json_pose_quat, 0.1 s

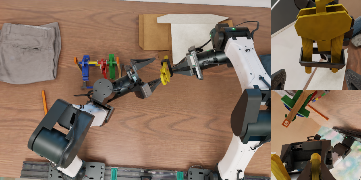R 349 -67 198, -19 90 -40, -74 -40 -54, 10. L 335 -8 222, 47 -87 13, -64 -44 -63, 71. Camera 48 39 921, 29 2 -96, 6 -100 0
{"right": {"position": [0.349, -0.067, 0.198], "rotation": [0.460, -0.781, 0.298, 0.299], "gripper": 0.010}, "left": {"position": [0.335, -0.008, 0.222], "rotation": [0.143, 0.420, -0.510, 0.737], "gripper": 0.071}}

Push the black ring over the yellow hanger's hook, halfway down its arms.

{"right": {"position": [0.351, -0.065, 0.202], "rotation": [0.464, -0.764, 0.327, 0.308], "gripper": 0.000}, "left": {"position": [0.314, 0.016, 0.227], "rotation": [0.180, 0.443, -0.486, 0.731], "gripper": 0.072}}
